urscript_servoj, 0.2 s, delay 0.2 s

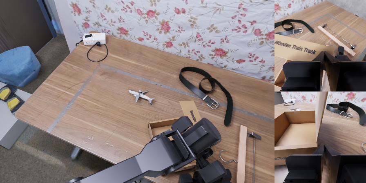R joints 5 105 26 53 -20 -8, 393 -156 41, 81 42 -41, 45 -89 -2, 0. L joints -44 112 104 -35 0 0, 394 -130 220, 53 -51 -68, -69 -72 1, 0. Camera 143 13 783, 54 19 -82, 35 -94 1
servoj([0.0808, 1.8280, 0.4517, 0.9255, -0.3522, -0.1465]) # right
rq_move(255) # right
servoj([-0.7695, 1.9612, 1.8214, -0.6057, -0.0017, -0.0086]) # left
rq_move(255) # left

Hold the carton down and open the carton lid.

servoj([0.0754, 1.8282, 0.4549, 0.9178, -0.3687, -0.1552]) # right
servoj([-0.7746, 2.0746, 1.9682, -0.6638, 0.0002, -0.0056]) # left
